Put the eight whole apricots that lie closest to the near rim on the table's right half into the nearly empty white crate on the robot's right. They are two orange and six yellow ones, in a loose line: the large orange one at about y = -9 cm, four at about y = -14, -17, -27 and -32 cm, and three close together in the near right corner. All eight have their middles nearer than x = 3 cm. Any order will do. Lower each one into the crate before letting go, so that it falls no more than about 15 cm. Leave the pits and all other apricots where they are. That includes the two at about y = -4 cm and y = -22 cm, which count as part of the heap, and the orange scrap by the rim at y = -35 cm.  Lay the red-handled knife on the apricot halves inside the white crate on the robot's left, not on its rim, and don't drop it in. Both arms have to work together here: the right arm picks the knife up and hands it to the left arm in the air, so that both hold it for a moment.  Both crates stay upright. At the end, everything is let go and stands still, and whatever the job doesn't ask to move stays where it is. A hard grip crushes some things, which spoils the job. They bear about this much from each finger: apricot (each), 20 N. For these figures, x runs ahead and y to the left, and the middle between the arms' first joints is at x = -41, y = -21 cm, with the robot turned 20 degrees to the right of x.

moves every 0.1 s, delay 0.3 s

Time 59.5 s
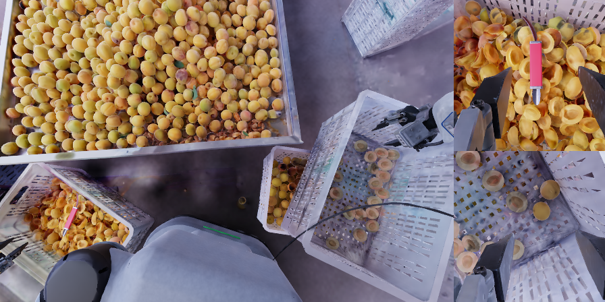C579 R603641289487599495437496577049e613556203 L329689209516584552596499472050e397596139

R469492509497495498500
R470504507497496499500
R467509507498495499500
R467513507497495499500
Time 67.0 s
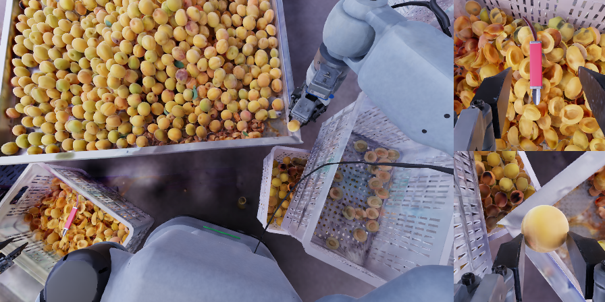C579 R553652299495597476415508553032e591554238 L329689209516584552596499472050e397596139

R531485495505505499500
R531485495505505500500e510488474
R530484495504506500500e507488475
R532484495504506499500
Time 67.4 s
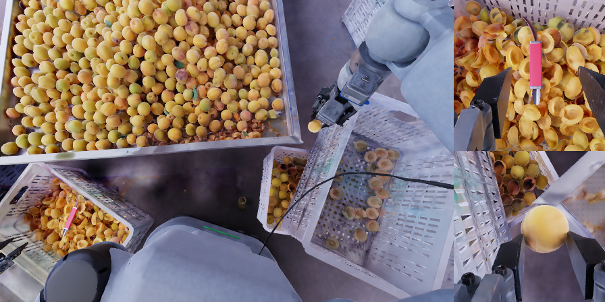C579 R567646297495598482420506559032e596549227 L329689209516584552596499472050e397596139

R533486495504505499500
R533488495504505499500
R533491495504505500500
R534494495504505500500e508497478
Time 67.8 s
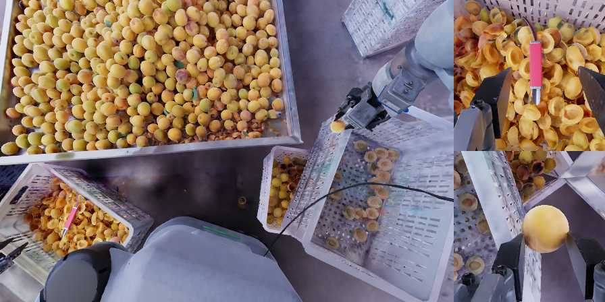C579 R580640295494599489425503566032e601547217 L329689209516584552596499472050e397596139

R535500495504506500500e507498480
R535504495504506499500
R532512495504506499500
R528518496504505500500
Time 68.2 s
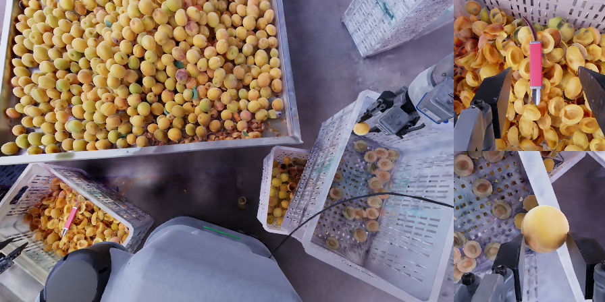C579 R594638292494600495430499571032e606547208 L329689209516584552596499472050e397596139

R523524495504505500500
R520528496504506500500
R514531496504505501500
R512533496504505500500
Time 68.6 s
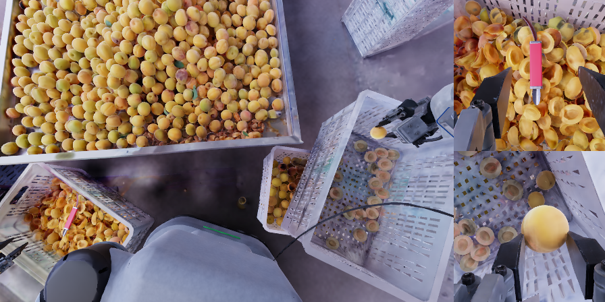C579 R607645291496600502436496577032e611552201 L329689209516584552596499472050e397596139

R509535496503505500500
R507535497503505500500
R507535497503505500500
R506535497503505501500
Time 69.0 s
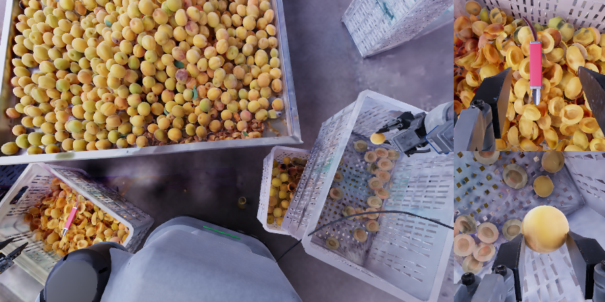C579 R613658290496600509442491581032e617558197 L329689209516584552596499472050e397596139

R506533497503505500500e512522493
R506529497503504500500e511520493
R501522499503503501500
R502517499502503500500
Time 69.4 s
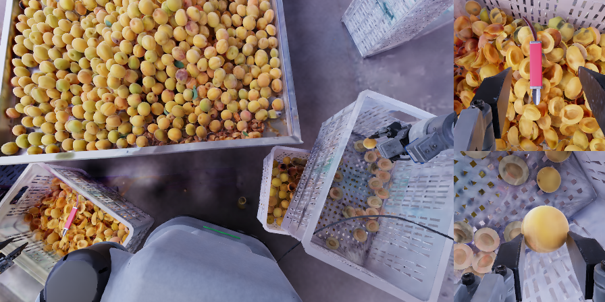C579 R617672289499599514449488585032e620564194 L329689209516584552596499472050e397596139

R502514499
R502512499501501500500
R503510500
R501508499501502500500
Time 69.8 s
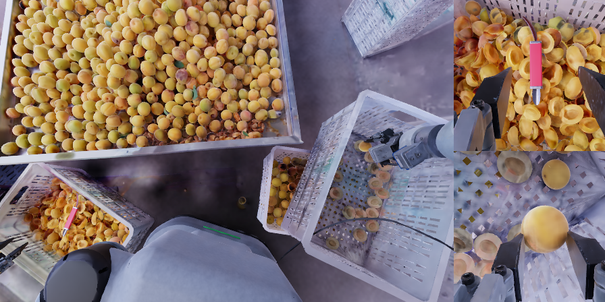C579 R618679288499599517452485586033e623569193 L329689209516584552596499472050e397596139

R501506500
R501506500
R501504500
R501504500501501500518
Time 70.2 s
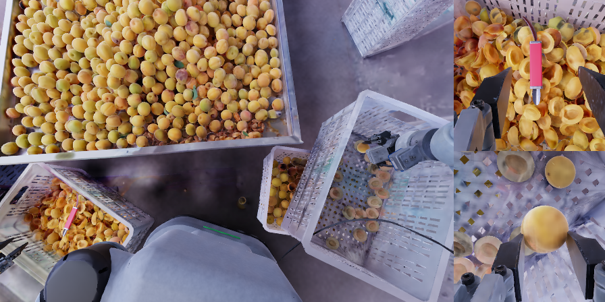C579 R619683288499598518454483587033e623571193 L329689209516584552596499472050e397596139

R501504501501501500518
R500505499500500500513
R500503500
hold
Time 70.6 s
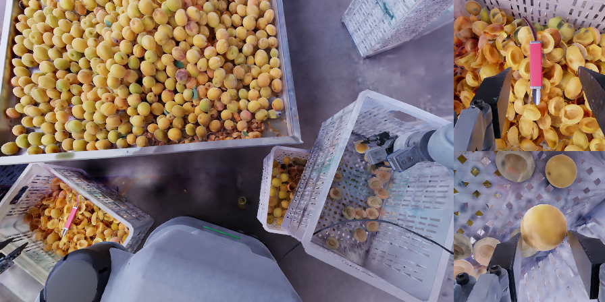C579 R619684288499598519454483587047e624571193 L329689209516584552596499472050e397596139

hold
hold
hold
R492477502499498500500
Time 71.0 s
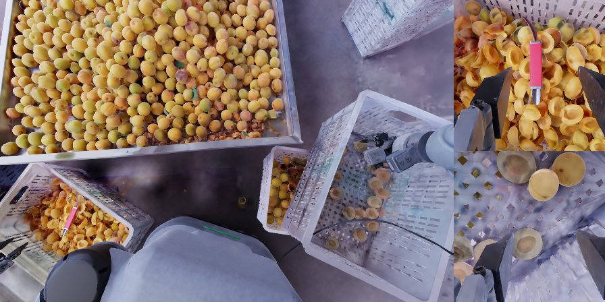C579 R619685288499598519454483587050e623571192 L329689209516584552596499472050e397596139

R484454503499496499500
R480440508501494498500
R479441506500494499500
R480442505500495499500
R481442506501495498500e492484496
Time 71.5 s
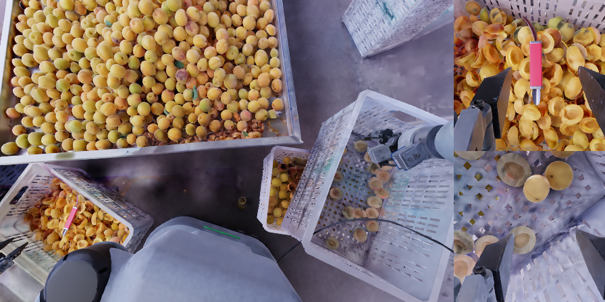C579 R614671288499599517450485585050e622567191 L329689209516584552596499472050e397596139

R476445506501495498500e489481500
R470448507500495499500
R462455507500495498500
R456462509500495498500
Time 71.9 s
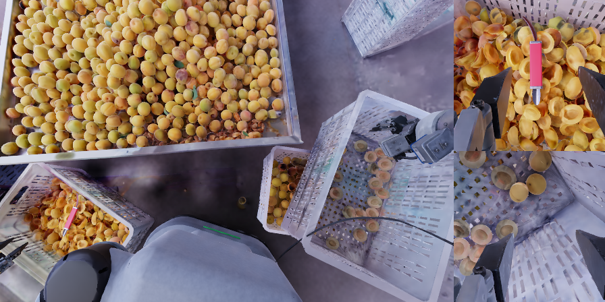C579 R605648290499599516444486582050e617558191 L329689209516584552596499472050e397596139

R457476507500495499500
R464487506500496499500e477475511
R466497504500497499500e477476512
R468500504500497498500
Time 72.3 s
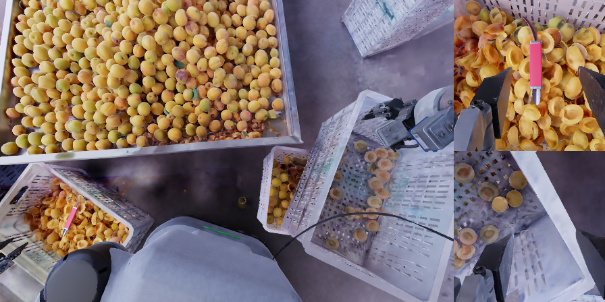C579 R588633293500599515439488578050e610548195 L329689209516584552596499472050e397596139

R467505503499497499500
R465507504499497499500
R465509503499497499500
R465510504499496499500
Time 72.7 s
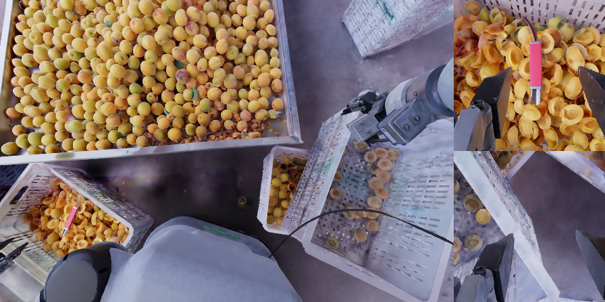C579 R574633295500599515436489576050e602541201 L329689209516584552596499472050e397596139

R466511504499496499500
R466511503499497500500
R466511503499497500500
R466511504500497499500
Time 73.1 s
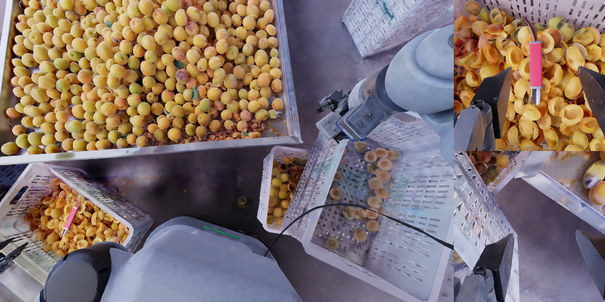C579 R560637298501599514432491573050e596538208 L329689209516584552596499472050e397596139

R466511504500497499500
R466511503499497500500
R466511504499497500500
R466510505500497499500
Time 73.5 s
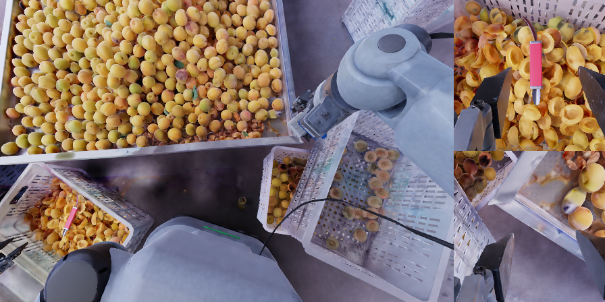C579 R546642299502599514429492570050e589536217 L329689209516584552596499472050e397596139

R466510505500497499500
R466510505499497500500e486508524
R466510506499497500500e489512525
R465510506500497500500
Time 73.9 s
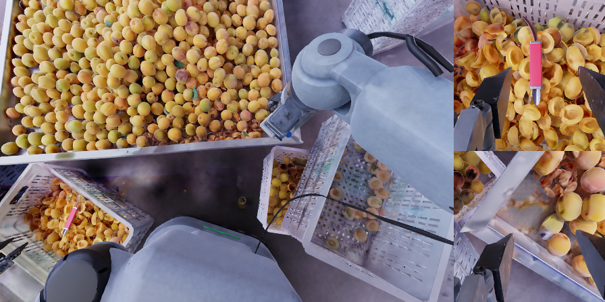C579 R532647301502599512426493567050e581537226 L329689209516584552596499472050e397596139

R465510505500497499500
R466511505499497499500e486515525
R468513506500497500500e491521527
R468516506500497501500
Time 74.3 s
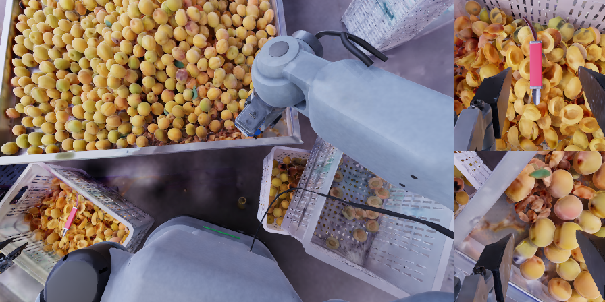C579 R519651303503599511424495564050e575540236 L329689209516584552596499472050e397596139

R480510503
R486511503499499500500e499517516
R487514505500499500500e501522519
R484516502
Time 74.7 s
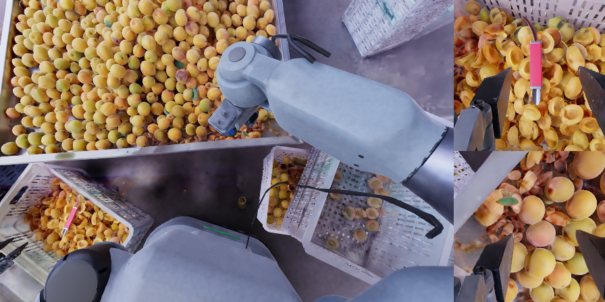C579 R507657305503599511421495561050e570546245 L329689209516584552596499472050e397596139

R489509501499499500500
R494508502e503515510
R497509502500499500500e508518510
R497509500
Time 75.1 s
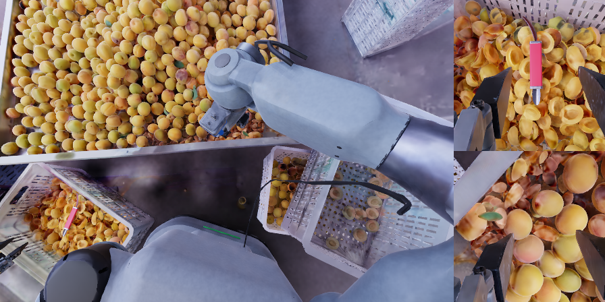C579 R503662306503599510420496560050e570552250 L329689209516584552596499472050e397596139

R498506500
R498505501
R498506501e506513506
R499506501500499500500e507515507
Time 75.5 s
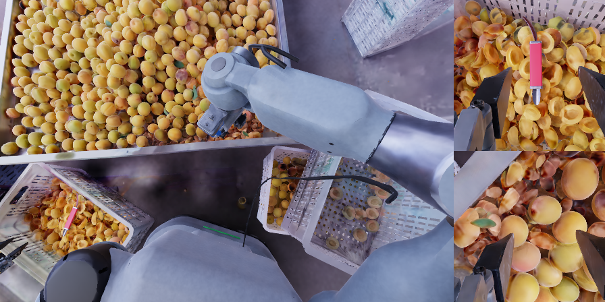C579 R502666306503599510420496559050e570557253 L329689209516584552596499472050e397596139

R498505500
R499503501
R499502501
Re502505502
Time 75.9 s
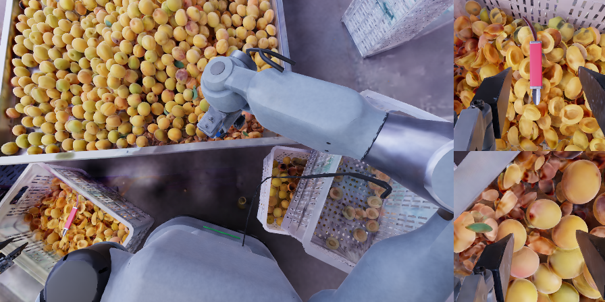C579 R502668306503599510419497558050e572560255 L329689209516584552596499472050e397596139

Re502504502
hold
R500498501
R500498501
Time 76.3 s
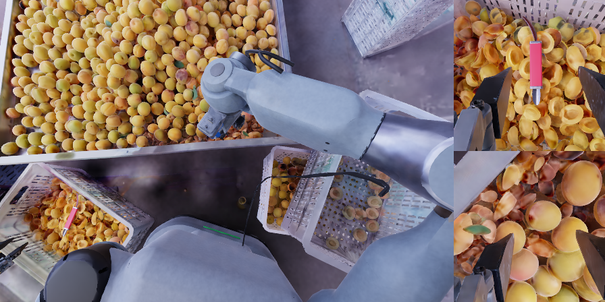C579 R501669306503599510419497558050e572562255 L329689209516584552596499472050e397596139

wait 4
R500513501500499500500
R499526503501498501500
R500530501
R500527498e503525510
R499521499e504525510
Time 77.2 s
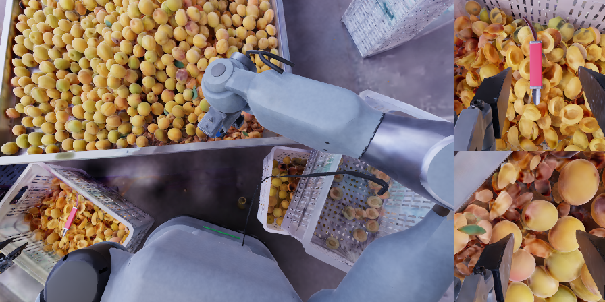C579 R501673308502599512418495558050e572565257 L329689209516584552596499472050e397596139

R498517498
R499507500499500500495
R500503500499500500495
R499501499500500500492
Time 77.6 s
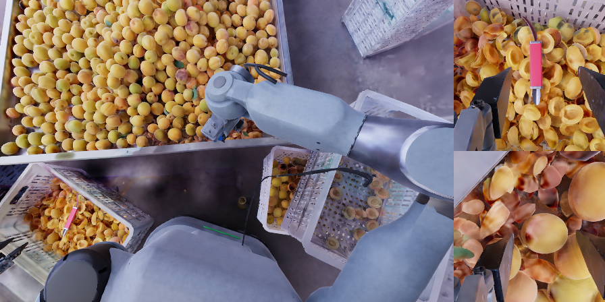C579 R501682308502599511418495557050e573571259 L329689209516584552596499472050e397596139

R499502499500500500492
R499502498500499500492
R499501498500499500492
R499501498500499500492
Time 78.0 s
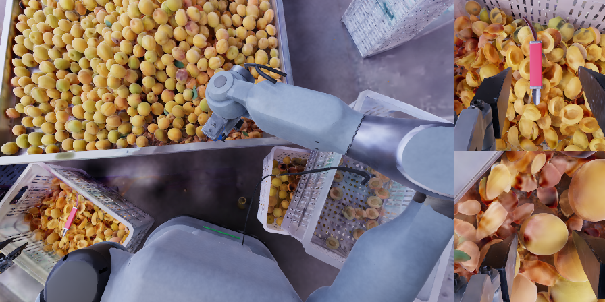C579 R502682308502599511419495558041e573572260 L329689209516584552596499472050e397596139

R499501499500500500492
R499501499500500500492
R500501499500500500492
R500501499500500500492
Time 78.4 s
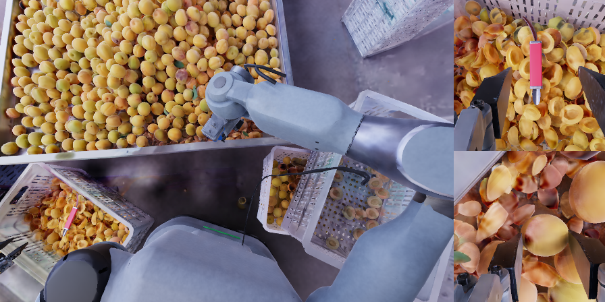C579 R502682308502599511418495557035e573572260 L329689209516584552596499472050e397596139

R500500499500500500495
R500500499500500500506
R500491500
R500482500
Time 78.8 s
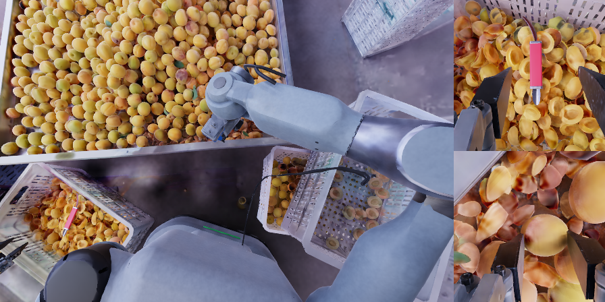C579 R502682308502599511418495557033e573572260 L329689209516584552596499472050e397596139

R502466500e508491493
R506456502e511486489
R508451503
R511450502
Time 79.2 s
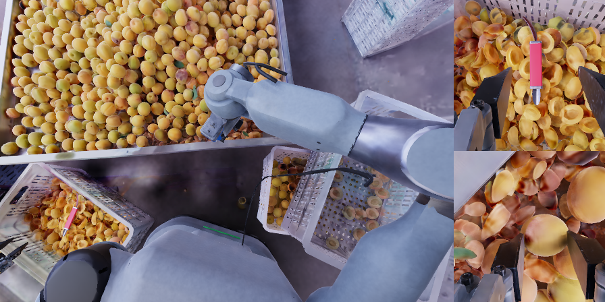C579 R502676307503599510418496557033e575569258 L329689209516584552596499472050e397596139

R508469503
R503488503
R502498501e498496499
R502498501
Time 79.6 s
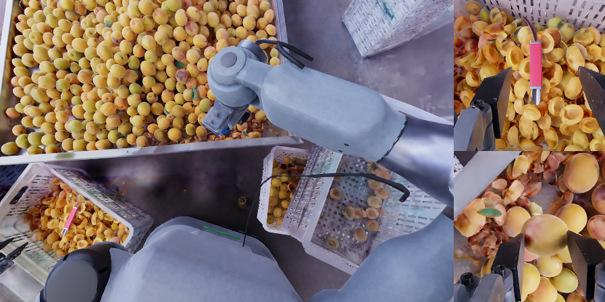C579 R505659307502599511418495557033e578563254 L329689209516584552596499472050e397596139

R502498503
R501498502
R500499501
R500499501
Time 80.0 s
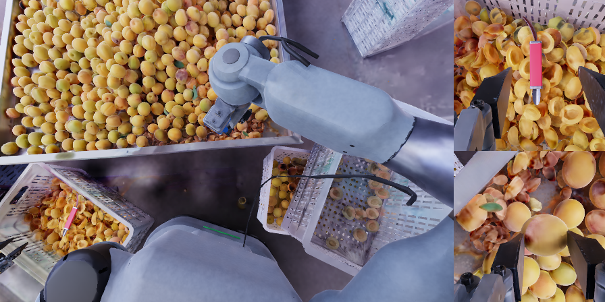C579 R505659307502599511418495557033e579562252 L329689209516584552596499472050e397596139

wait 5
R514496499
R529493498500502500500
R537491497500504499500
R535492494500503499500e519484477
R534492494501502500500e517482475
R537491496501502499500
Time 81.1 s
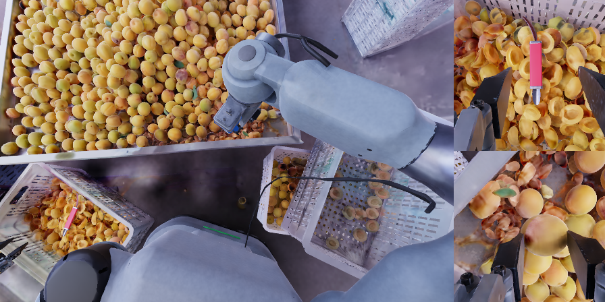C579 R514656307503599511420495560033e585560247 L329689209516584552596499472050e397596139

R536492495500503499500
R535492495501503500500
R535492495501503500500e515488474
R535492494e512486474
